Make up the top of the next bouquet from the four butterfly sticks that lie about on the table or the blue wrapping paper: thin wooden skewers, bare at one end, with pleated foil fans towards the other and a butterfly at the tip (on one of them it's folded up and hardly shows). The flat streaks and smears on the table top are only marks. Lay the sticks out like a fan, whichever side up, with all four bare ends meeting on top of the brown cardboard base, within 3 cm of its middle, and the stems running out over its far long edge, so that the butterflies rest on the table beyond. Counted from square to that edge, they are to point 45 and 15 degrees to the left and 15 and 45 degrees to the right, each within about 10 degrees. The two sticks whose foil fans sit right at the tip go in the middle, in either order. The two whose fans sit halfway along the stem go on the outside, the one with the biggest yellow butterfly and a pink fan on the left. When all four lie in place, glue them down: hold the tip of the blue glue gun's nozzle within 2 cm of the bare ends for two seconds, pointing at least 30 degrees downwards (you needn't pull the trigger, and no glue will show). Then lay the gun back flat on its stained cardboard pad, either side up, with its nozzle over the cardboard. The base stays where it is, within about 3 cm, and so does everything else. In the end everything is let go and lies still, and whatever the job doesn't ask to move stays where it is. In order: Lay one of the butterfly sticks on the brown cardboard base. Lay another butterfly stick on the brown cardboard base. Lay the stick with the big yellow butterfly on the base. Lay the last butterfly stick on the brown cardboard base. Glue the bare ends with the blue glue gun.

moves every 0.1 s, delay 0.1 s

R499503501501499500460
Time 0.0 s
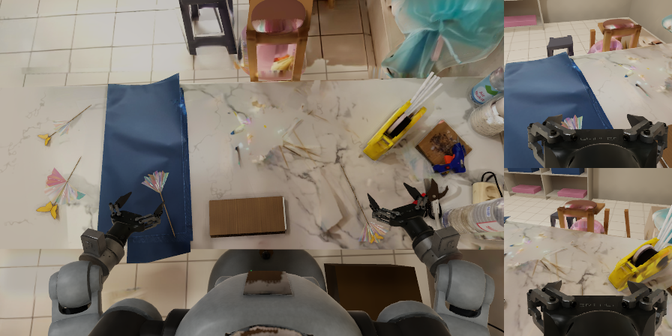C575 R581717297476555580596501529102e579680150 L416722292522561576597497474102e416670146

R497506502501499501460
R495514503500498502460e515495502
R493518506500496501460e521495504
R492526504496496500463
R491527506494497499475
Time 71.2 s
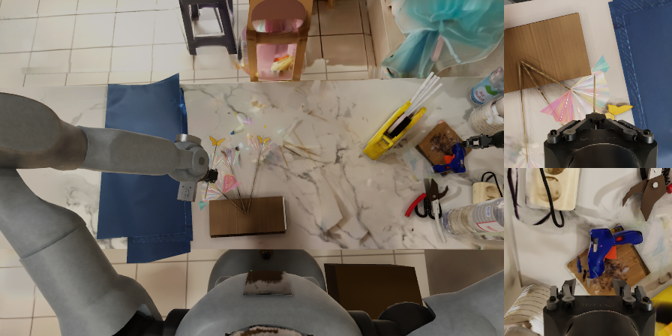C575 R662744335499598521400500497059e630611259 L456747306500600506401499516003e410594289

L535499489499513500500
L534499488499513500500
L535499488499513500500
L534500489499513500500
L534500490499513500500e515511509
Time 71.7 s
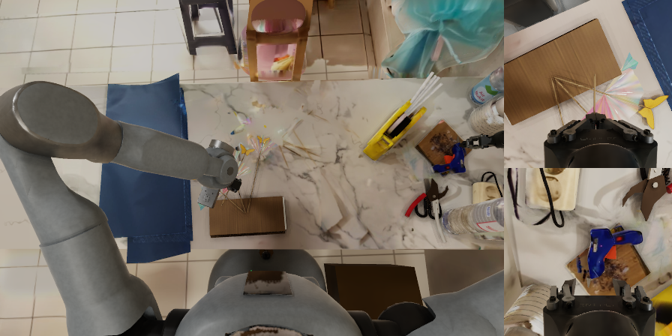C575 R662744335499598521400500497059e630611259 L473747301501600504408499539003e422595295

L533499491499513500500e511515509
L535499490499513500500
L533501491500512500500
L530503492500511500500e511520509
L517502495500506500500e495522507
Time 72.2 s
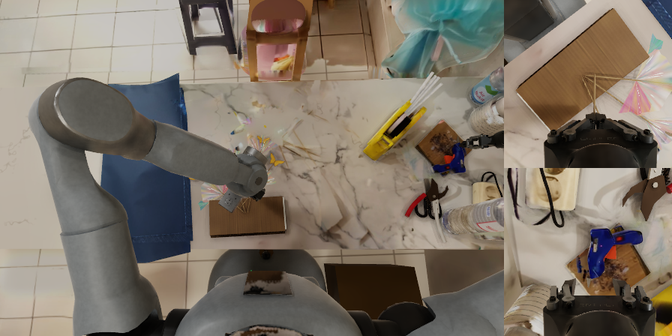C575 R662744335499598521400500497059e630611259 L490747296500600503419499559003e431600299

L514507496499504499500
L512512497499504500500
L511511497500503500500e499524506
L506510500e489527505
L503511499
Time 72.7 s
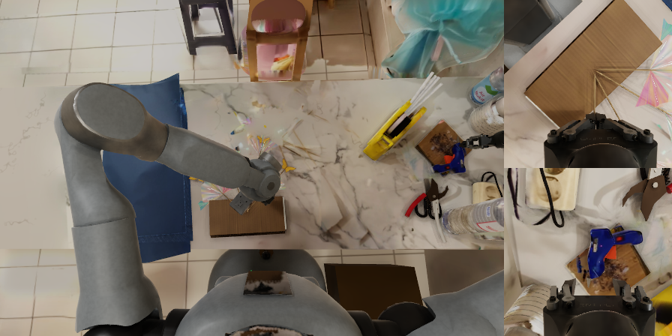C575 R662744335499598521400500497059e630611259 L496751294500600502424499565003e432611302

L502509499
L502507500500501500500
L501507500e491518501
L500505500e488519500
L501504499
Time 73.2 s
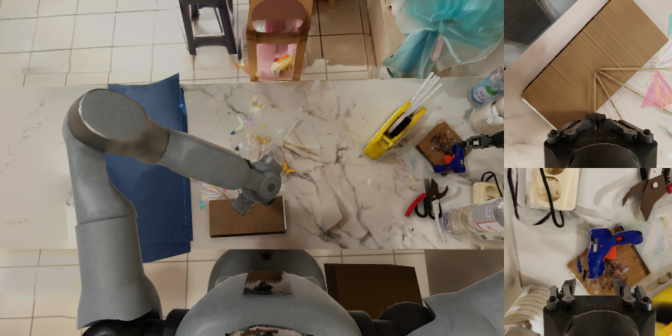C575 R662744335499598521400500497059e630611259 L496755294500600502425499566003e429618303

L502504501
L501506500
L501505500
L500502500e497506500
L500501500e496504500
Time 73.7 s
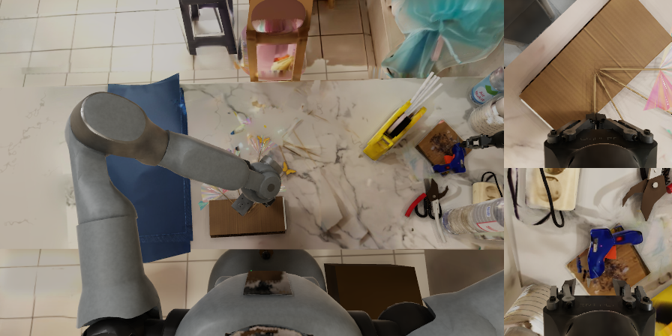C575 R662744335499598521400500497059e630611259 L496757294500600502424499565003e428622303

hold
hold
hold
L501500500500500500522
L501500500500500500522
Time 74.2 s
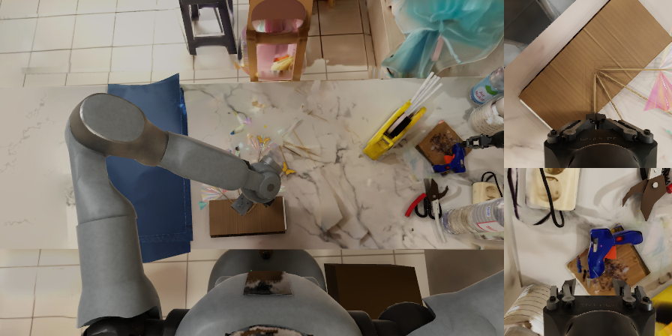C575 R662744335499598521400500497059e630611259 L496757294500600502424499565006e428623303

L501500500500500500515
hold
hold
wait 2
L500496500
L500492500
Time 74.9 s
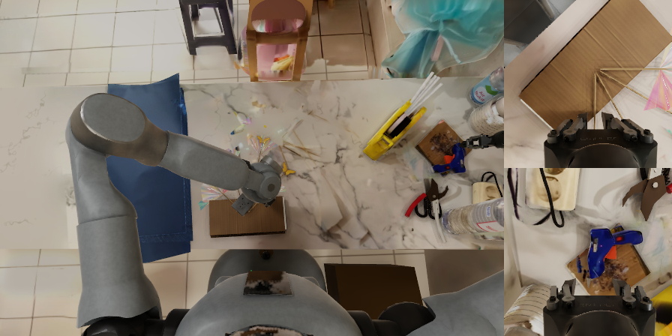C575 R662744335499598521400500497059e630611259 L496757294500600502424499565023e427622303

L500484501
L499478501
L494476501
L489476501e479487492
L481481501e473489490
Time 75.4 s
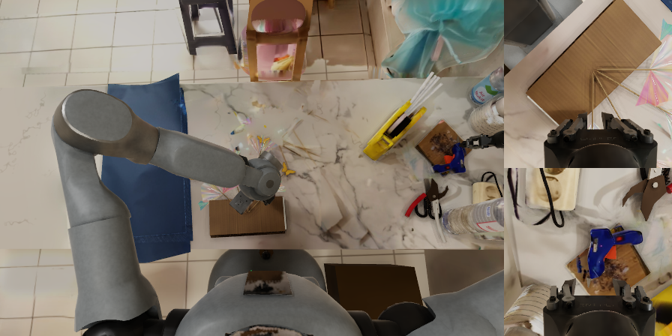C575 R662744335499598521400500497059e630611259 L495748294500600502424499565023e424616301

L477486502
L470492502
L467495502
L465496502
L466495502e474483483
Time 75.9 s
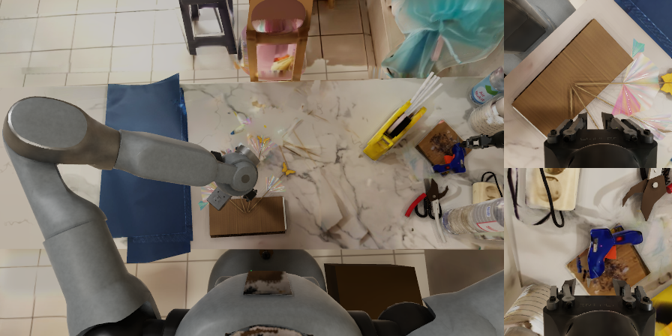C575 R662744335499598521400500497059e630611259 L481743296500600502424499565023e409611295

L466495502e477481482
L465495503
L465496502
L466495501
L466495502e483480479
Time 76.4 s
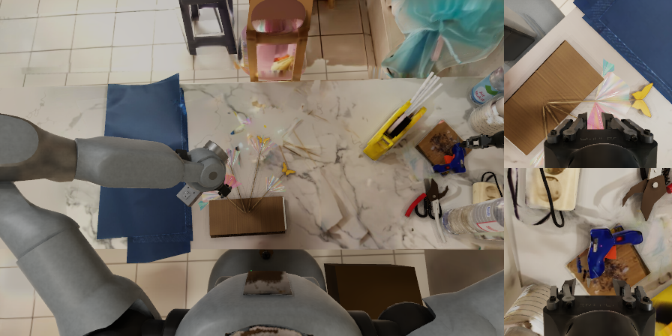C575 R662744335499598521400500497059e630611259 L464741298500600502425499566023e395606285

L466495502e488476480
L464495504
L465496502
L466496502e488484478
L467495503e494479480
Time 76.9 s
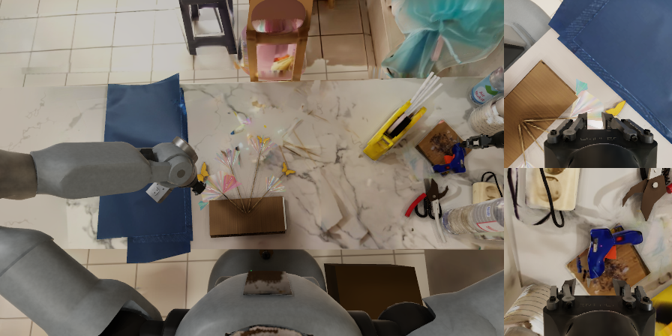C575 R662744335499598521400500497059e630611259 L447738299501600502425499566023e385599273

L464495505
L464496503
L466496503e495485481
L466495504e502478486
L463494505
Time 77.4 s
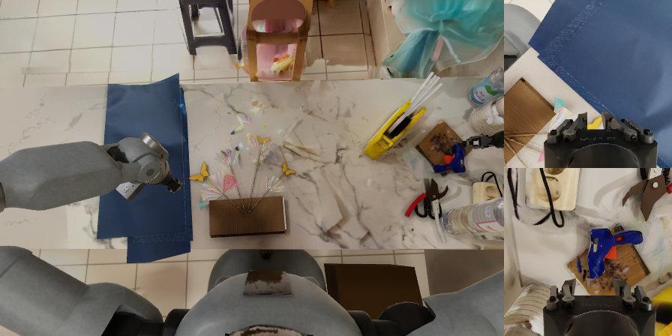C575 R662744335499598521400500497059e630611259 L432737300501600501425500566023e381593264

L464495504
L466496504e505483490
L466496504e513478496
L462495505
L463495504499499500500
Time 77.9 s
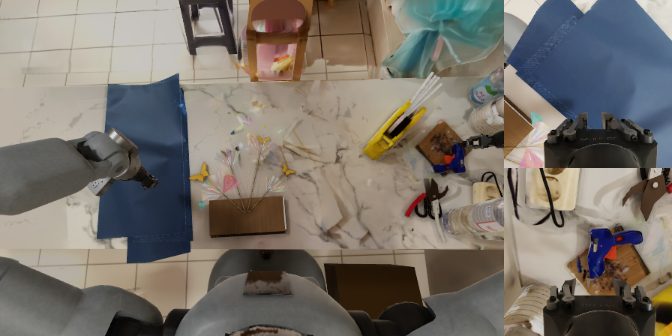C575 R662744335499598521400500497059e630611259 L413734303501600502425499566023e382584257

L479497504e513486504
L481497504e518484508
L478497501
L476498501
L487498502
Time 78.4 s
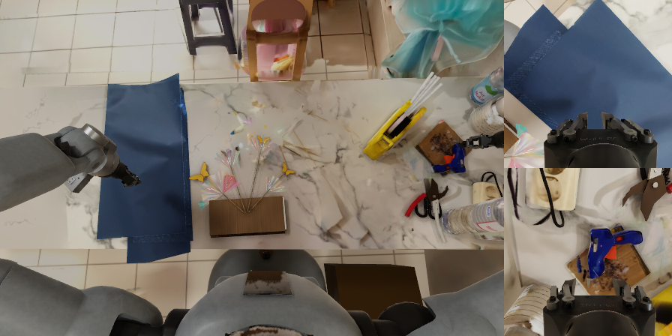C575 R662744335499598521400500497059e630611259 L401732304501600501425500566023e386579257

L490499501e508494504
L490499501e509494505
L488498500
L490499500
L492499501
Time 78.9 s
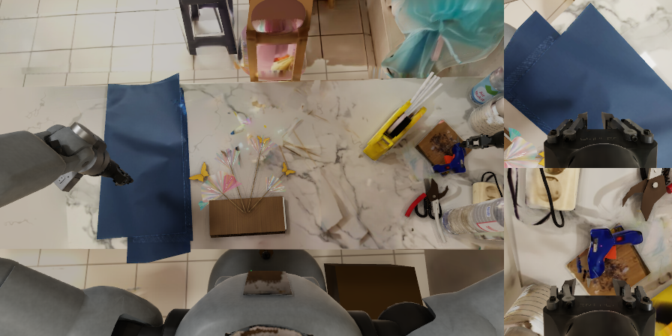C575 R662744335499598521400500497059e630611259 L396732305501600501424500565023e388577257

L494499501
L495499500
L495499500
L494499500
L495500500
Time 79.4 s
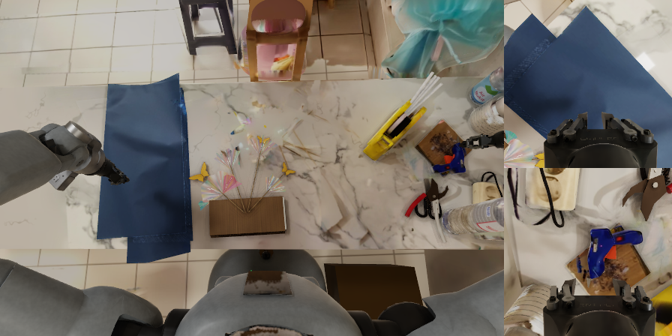C575 R662744335499598521400500497059e630611259 L393731305501600501424500565023e388577257

L497500500
hold
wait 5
R499505499500499500500
R498509499501498499500
R496518497500497499500
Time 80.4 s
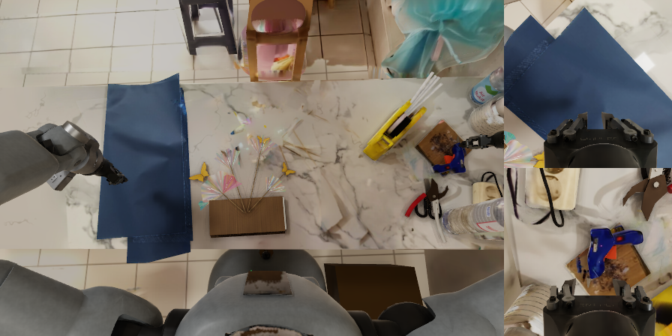C575 R662745335499598521400500496059e630612260 L392731305501600501424500565023e387577256

R494525496
R497527496499498500500
R499524498
R500520499
R500518500
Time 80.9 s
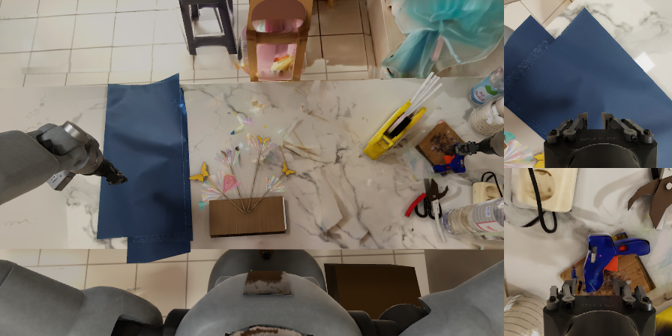C575 R660756334499598521400500492059e629617263 L392731305501600501424500565023e387577256

R500513500
R500510500
R500505501
hold
R500500501501500500460
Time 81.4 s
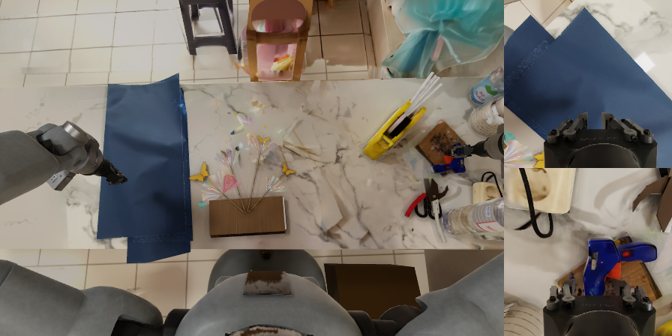C575 R660761334499598521400501492059e628621266 L392731305501600501424500565023e387577256

R500500500501500500460
R500500499500500500460
R500499500500500500466
R500499500500500500466
R500500500500500500466
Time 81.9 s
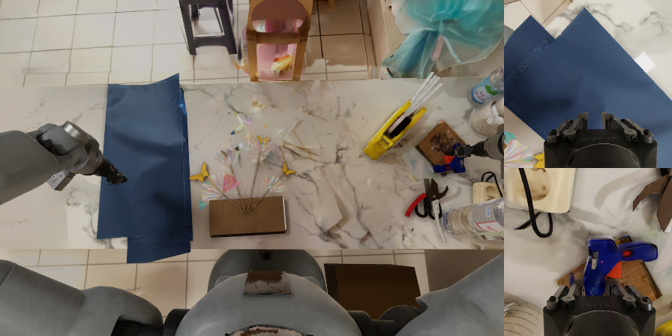C575 R660761334499598522400501492034e628621265 L392731305501600501424500565023e387577256

R500494500
R500489500
R500476501
R500468500
R500463502
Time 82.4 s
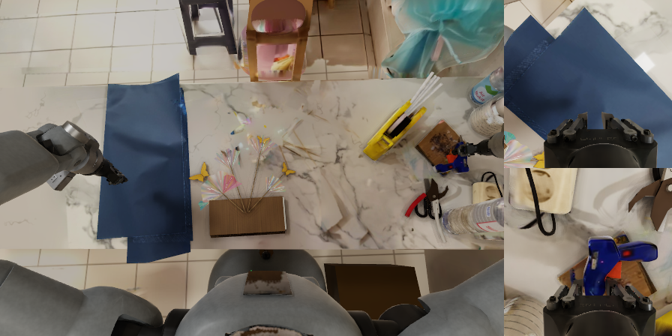C575 R660755333499598521400501492034e629617263 L392731305501600501424500565023e387577256

R499463501
R499473501
R499482502
R499492499
R500497500
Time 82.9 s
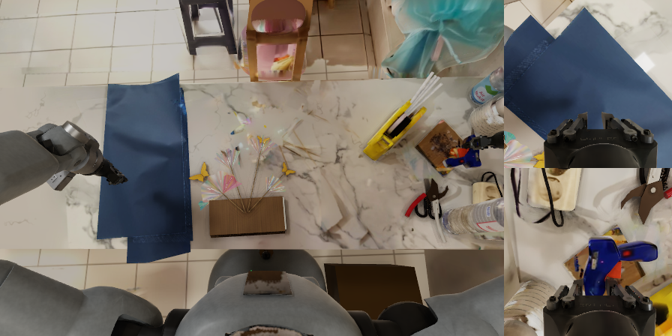C575 R660742334499598522400501492034e631608257 L392731305501600501424500565023e387577256

hold
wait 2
R497499498
R494498497499501500490
R486497496498502500490
R479496495
